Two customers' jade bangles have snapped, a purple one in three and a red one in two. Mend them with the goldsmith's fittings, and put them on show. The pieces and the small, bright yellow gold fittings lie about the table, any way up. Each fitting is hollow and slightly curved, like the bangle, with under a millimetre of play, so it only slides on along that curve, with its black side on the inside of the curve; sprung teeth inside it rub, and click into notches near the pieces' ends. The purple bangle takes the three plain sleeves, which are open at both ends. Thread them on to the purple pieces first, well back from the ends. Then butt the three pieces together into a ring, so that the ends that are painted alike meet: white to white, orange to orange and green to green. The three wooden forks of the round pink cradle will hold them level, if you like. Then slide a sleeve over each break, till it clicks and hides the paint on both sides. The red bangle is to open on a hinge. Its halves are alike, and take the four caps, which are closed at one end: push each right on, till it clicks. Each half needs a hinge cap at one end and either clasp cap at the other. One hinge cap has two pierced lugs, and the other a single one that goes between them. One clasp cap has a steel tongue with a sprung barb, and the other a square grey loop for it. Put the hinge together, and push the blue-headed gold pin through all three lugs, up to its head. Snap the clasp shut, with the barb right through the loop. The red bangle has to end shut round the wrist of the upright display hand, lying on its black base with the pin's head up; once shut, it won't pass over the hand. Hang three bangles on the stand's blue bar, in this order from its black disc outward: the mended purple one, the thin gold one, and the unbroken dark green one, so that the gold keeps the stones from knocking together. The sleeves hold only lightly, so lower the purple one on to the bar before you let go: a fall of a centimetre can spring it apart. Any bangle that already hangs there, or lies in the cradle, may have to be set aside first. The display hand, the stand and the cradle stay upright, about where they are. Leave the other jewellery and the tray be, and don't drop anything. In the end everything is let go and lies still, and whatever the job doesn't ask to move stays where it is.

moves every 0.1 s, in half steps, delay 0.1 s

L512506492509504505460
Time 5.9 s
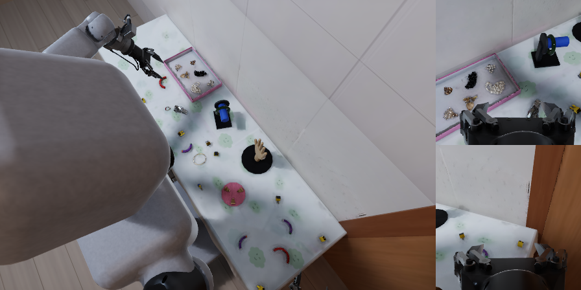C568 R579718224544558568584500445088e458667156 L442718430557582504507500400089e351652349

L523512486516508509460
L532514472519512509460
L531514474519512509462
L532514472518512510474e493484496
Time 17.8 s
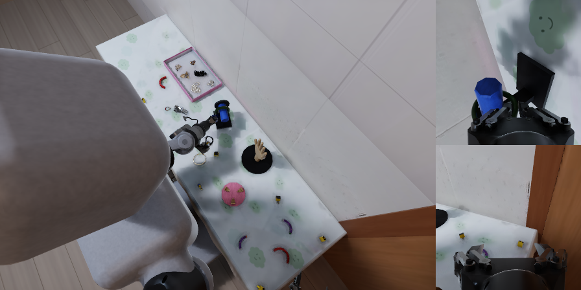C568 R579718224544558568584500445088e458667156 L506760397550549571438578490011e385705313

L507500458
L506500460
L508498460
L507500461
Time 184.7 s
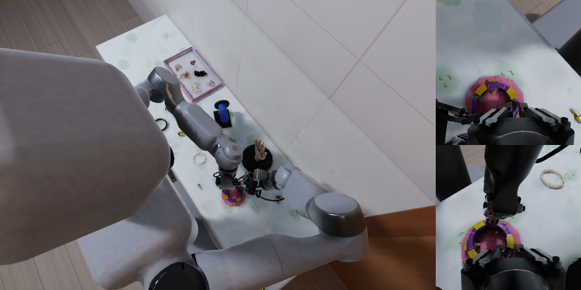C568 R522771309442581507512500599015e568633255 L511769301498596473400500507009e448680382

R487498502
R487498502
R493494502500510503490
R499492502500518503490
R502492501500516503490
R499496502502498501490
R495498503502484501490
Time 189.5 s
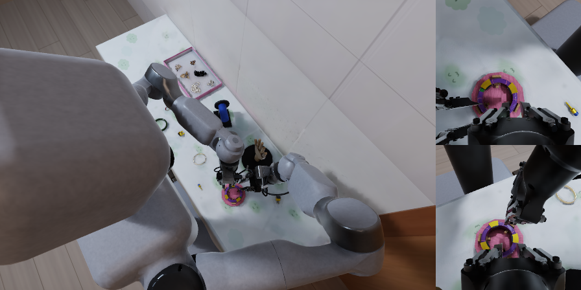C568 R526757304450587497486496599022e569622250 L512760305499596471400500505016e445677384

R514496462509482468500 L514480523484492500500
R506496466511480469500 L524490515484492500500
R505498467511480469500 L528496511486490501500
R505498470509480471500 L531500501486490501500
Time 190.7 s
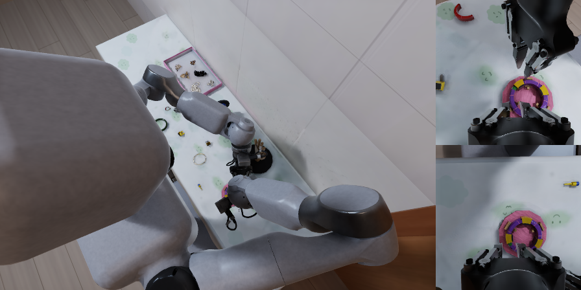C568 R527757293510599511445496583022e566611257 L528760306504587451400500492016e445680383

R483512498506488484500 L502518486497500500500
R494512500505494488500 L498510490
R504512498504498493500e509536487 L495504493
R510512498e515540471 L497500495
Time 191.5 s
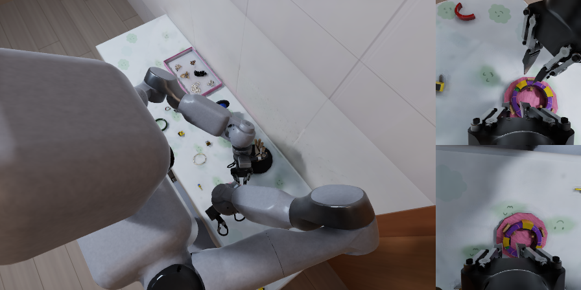C568 R523762293519597516437499578022e567623258 L529762304505587450400501491016e446681382

R506506502
R509500505
R511500502
R511500502
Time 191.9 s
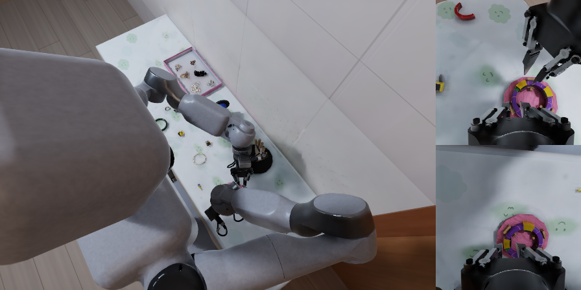C568 R523762293518597516438499578022e568626255 L528762304505587450400500492016e446681382

R511500502
R511500502
R511500502
R509500502
R507500501
R506500500
hold
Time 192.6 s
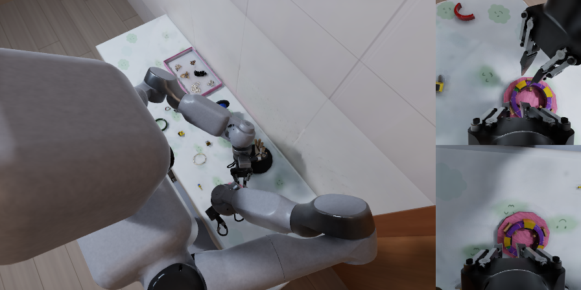C568 R524762293519597516438499579022e568627255 L528762304504587450400500492016e446681382

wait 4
R502512501 L501510496498500499505
R503524503500502500500 L502518491498500499505
R500528500 L502524491
R502524501500502500500e506538481 L505520494
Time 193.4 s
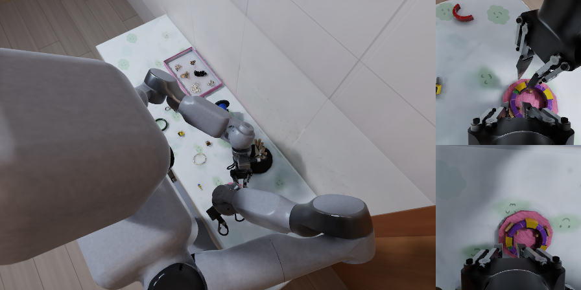C568 R525766294520597516439499579022e568629255 L528765302505586449400501492020e446682381

R500518503e505536476 L504516495
R496510502 L503510500
R497508503 L503510500
R500510503 L506510500
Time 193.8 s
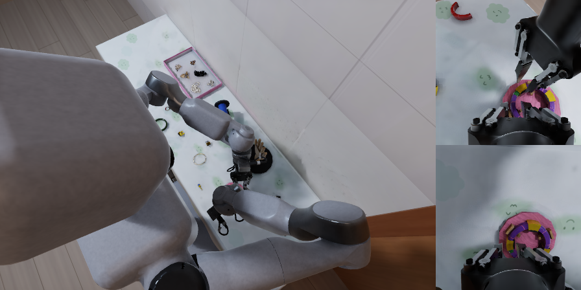C568 R526768294520597516440500580022e569633253 L529767301505586449400501492020e446683379

R497510503 L504512498
R497510503 L503512500
R497512503e501518490 L503512500
R497510503e501518490 L503508500
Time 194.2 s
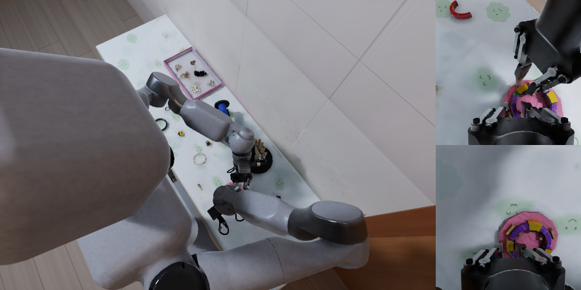C568 R526770294520597516439500579022e569635252 L529769300505586449400500492020e447684379

R496504502 L503506503
R497500503 L502504504
L502502504
L503502503
R496500502 L503502503
R496500502 L503502503
L503502505
L503502505
L502502504
L502502504
L503502503
hold
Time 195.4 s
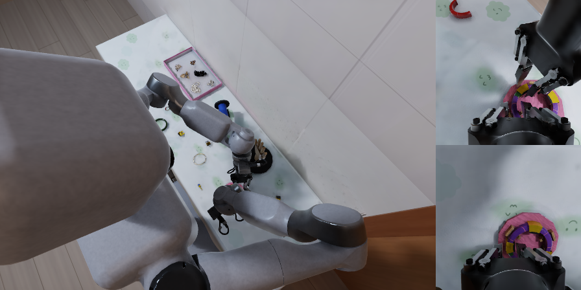C568 R526771294520597516440499580022e569637251 L529769300505586450400501492020e447684378

hold
R500500500500500500478 L502500501501500498480
R500500500500500500478 L502500501501500498480
R500500500500500500486 L498498499500500500488
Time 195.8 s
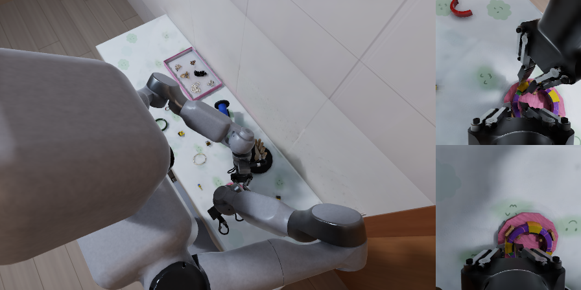C568 R526771294520597516440499580015e569637251 L529770300505587450400501492009e447684378

R500500500499500502486 L498498499500500500492
R500500500499500502486 L498498499498500499492
L498498499498500499492
R501498498500506497490 L500496500
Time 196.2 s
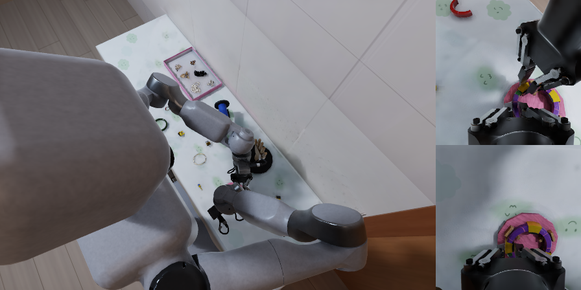C568 R526771294519597515439499580015e569637251 L529770300506586450400502492009e447684379

R504496498500510497490 L500492500
L500492500
L500494500
L500494500
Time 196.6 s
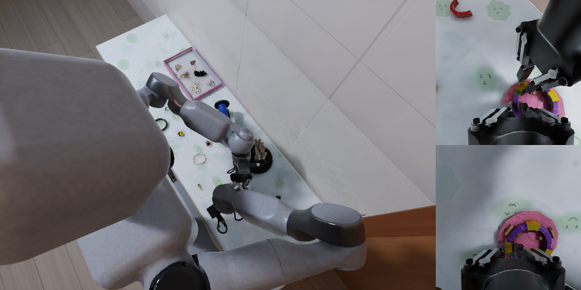C568 R526771294521597514443500582015e569637252 L529769300506586450400502492009e446684379

L500494500
hold
hold
hold
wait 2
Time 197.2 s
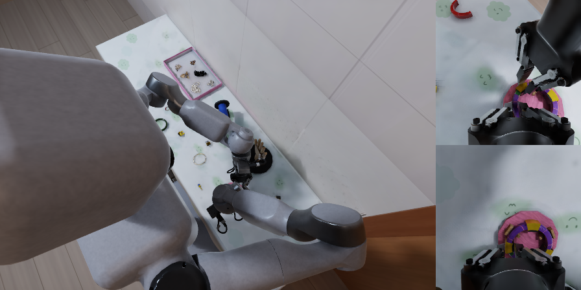C568 R526771294521597514443500582015e569637252 L529769300506586450400502492009e446684379

hold
R500500500501490498490
R499500502500478497490
R503500503500474497490
R506500505501476498490
R506500505500480500490
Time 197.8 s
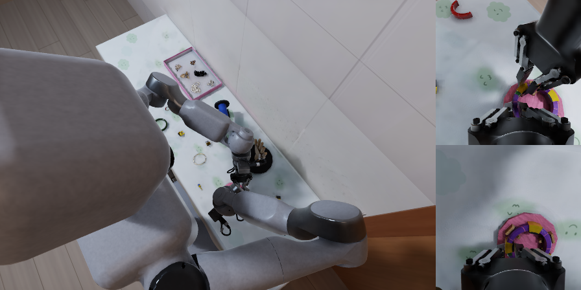C568 R526771295520596518431501572015e569635253 L529769300506586450400502491009e446684379

R508498507500484500490e501490496
R508498509501490498490e502496494
R509500511
R508500512501496498490
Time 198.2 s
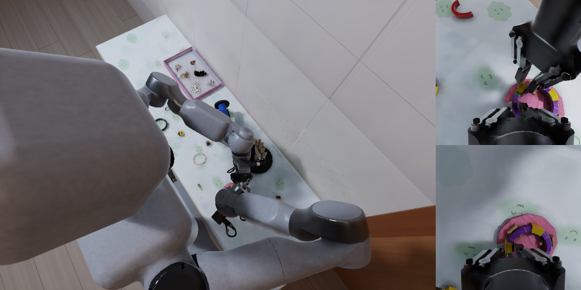C568 R526771295518597519426501567015e569633253 L529769300506586450400502491009e446684379

R508498515
R508498515
R507496514
R507496514
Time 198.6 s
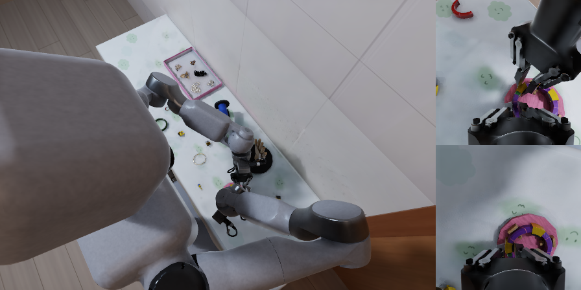C568 R527771295518597518425501566015e569633253 L529769301506586450400502491009e446684379

R507496514
R507496514
R507496514
R507496514
R507496514
R505494507503510500490
R502492501503518500490
R500492500503516497490
R502496504501498498490
R502498504500484500490
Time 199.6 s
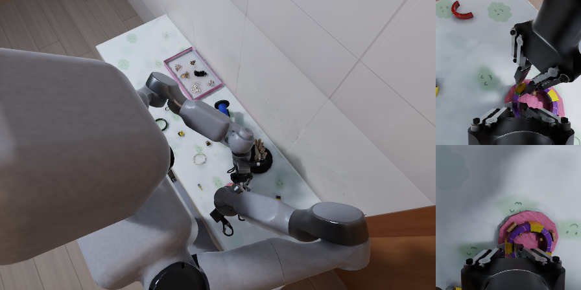C568 R527770295520596518430501571015e569634252 L529769300506586449400502492009e446684379

R508498507500482500490
R508500507500486500490
R506500508501492498490
R508498509
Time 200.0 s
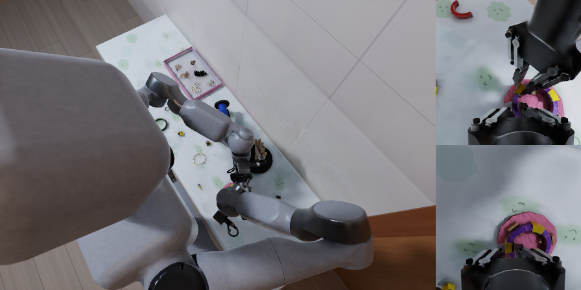C568 R527770295517597519423501564015e569631253 L529769300506586450400502492009e446684379

R506498511
R508498512501498498490
R506498511
R503498508
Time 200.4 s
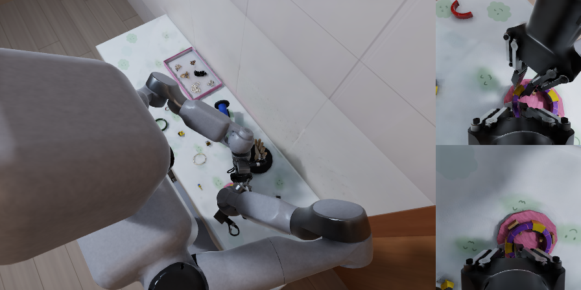C568 R528770296518596519423501564015e569631253 L529769300506586450400502492009e446684379

R503498505
R503498505
R503498505
R503498505
R503498505
R502498504
R502498504500486500490
R502500504500474500490
R503500503500482500490
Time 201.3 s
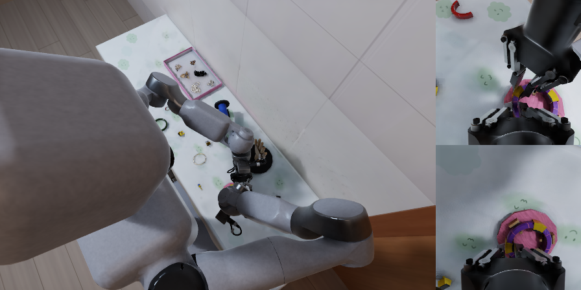C568 R528770297516597521417502556015e569630254 L529769300506586450400502491009e446684379

R503498503500492500490
R502498501500494500490
R502500501501494498490
L498504499
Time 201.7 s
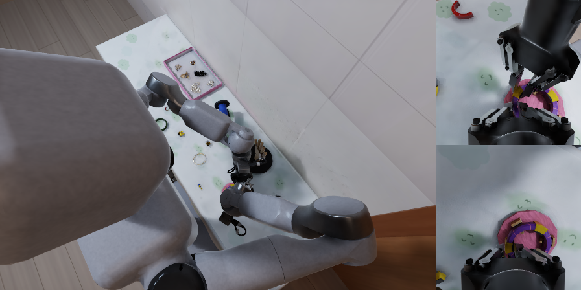C568 R528770297515597522414502551015e569628254 L529768300506586450400502491009e446684379

R502502501e503506487 L498504499
Re503506487 L498504499
L498504499
L498504499
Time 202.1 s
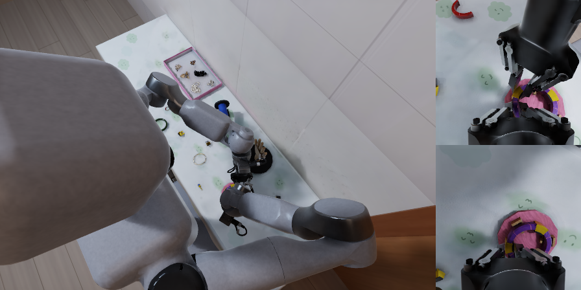C568 R529770297515596522414502551015e569628253 L529769300506586450400502491009e446684379

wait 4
R500500500500500500514 L498502499502500501514
R500500500500500500508 L498502499502500501508
R498500499499500502505 L500500500500500500505
R498502496
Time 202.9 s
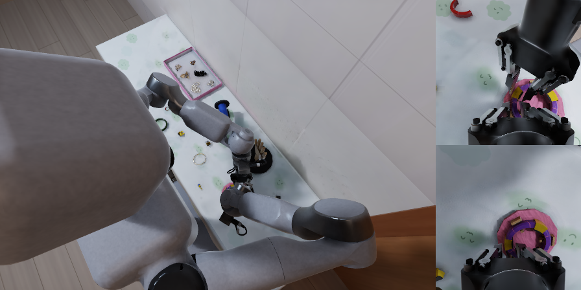C568 R529770298515596522414502551022e569629253 L529769300505586450400501492016e447684379

hold
hold
R498484493 L501482511
R494468489 L499468520
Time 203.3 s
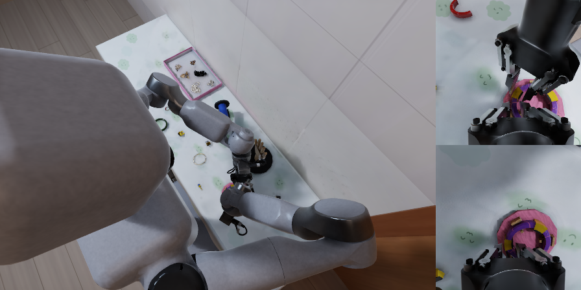C568 R528769298514596522414501551022e569627252 L529768300505586449400501491016e446683379

R493448486 L501448527
R489438482 L505432525
R489460488 L510450516
R491488492 L509480508
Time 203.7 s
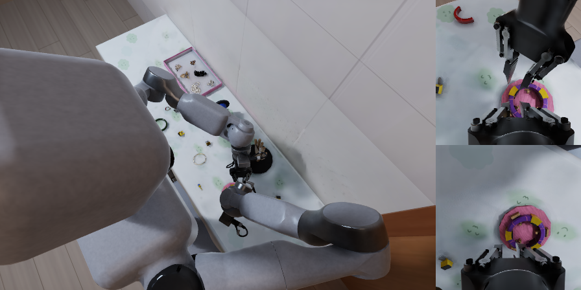C568 R528759297515596523414501551022e569621250 L528759304505586450400501491016e445680382

R495502490 L505496504
R497502492 L503496505
R497502492 L503496505
R497502492 L505496504
R497502492 L505496504
R497502492 L505496504
R498502493 L505496504
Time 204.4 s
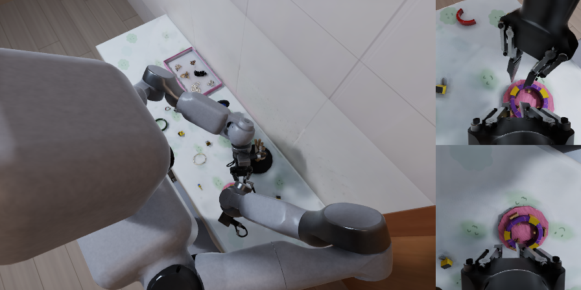C568 R527759296514596522414501551022e569620249 L528759304505586450400501491016e444680383

R498502496 L505496504
R500502497 L503496503
L503498503
hold
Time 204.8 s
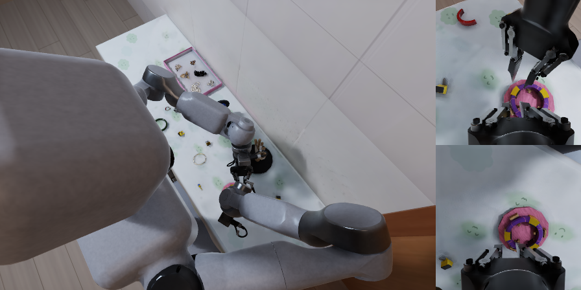C568 R527759296514596522414501551022e570620249 L528758304506586450400501491016e445680383

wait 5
R500502497500504500500e500502497
R504506495496516505500e502510491
R507512495492530509500e505518485
R509512502490540512500e506524481
R502512501487546515500e506528478
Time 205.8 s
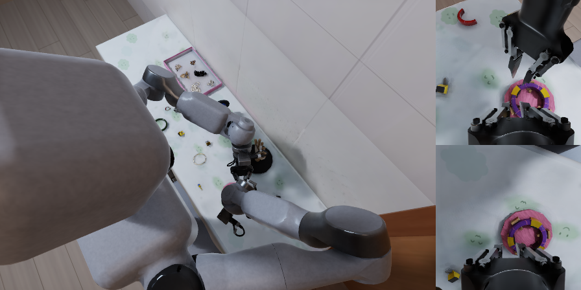C568 R528761293512599512426500567022e570623247 L529758305506586450400501491016e445680383

R495508503486548517500e506530478
R489504504488544516500e504528480
R488500508493534515500e503520481
R492500506495520509500e502512489
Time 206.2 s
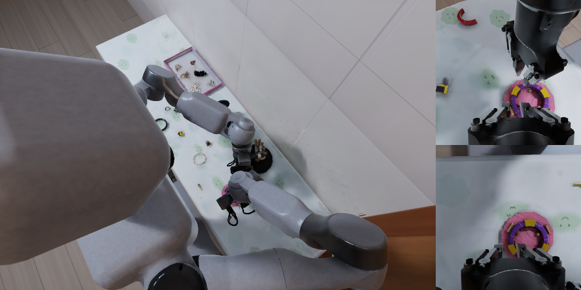C568 R525763292501600500450500587022e571628243 L529758305506586450400501491016e445680383

R499498507499508504500e501506496
R500498506
R502498504
R500498506
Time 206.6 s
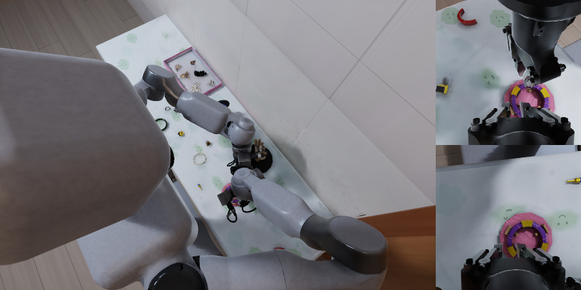C568 R525763293500600499453500588022e571629242 L529758305506586450400501491016e445680383

R500498506
R500498506
R500498506
R500498506
R502498504
hold
L483506525e480490511
L450516573e441472531
